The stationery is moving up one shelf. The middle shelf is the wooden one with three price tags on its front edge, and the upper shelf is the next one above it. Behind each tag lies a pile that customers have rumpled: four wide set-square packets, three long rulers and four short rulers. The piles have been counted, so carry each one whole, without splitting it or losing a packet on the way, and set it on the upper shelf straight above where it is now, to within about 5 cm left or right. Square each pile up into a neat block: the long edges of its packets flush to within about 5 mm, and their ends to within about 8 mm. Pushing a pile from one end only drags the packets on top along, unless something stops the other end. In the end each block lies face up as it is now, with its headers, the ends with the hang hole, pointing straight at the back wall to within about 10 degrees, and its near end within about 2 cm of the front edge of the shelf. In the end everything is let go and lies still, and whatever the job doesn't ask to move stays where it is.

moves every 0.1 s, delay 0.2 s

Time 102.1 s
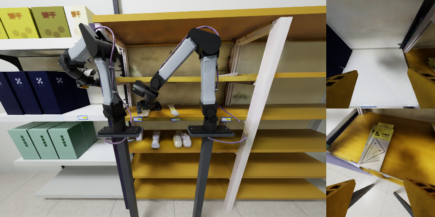C518 R473555402475570567594500534092 L375516433501557582600500499093

R484484522511506503500
R485485523511506503500
R487485522511506503500
R489486520511506502500
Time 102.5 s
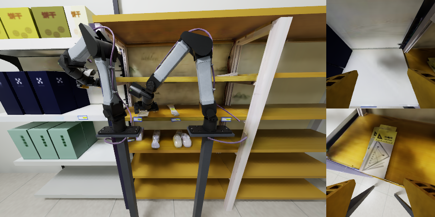C518 R469555405476569568594500533092 L375516433501557582600500499093

R489486519511506502500
R489486519511506502500
R490486519510506502500
R492486517510506502500
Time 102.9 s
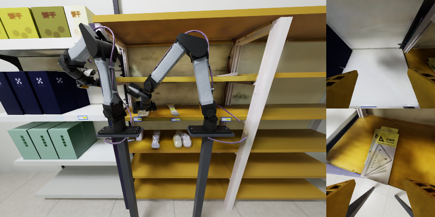C518 R466556407477569569595499532092 L375516433501557582600500499093

R494485515510506502500
R497486513510505502500
R498486513510505502500
R498486512510505502500
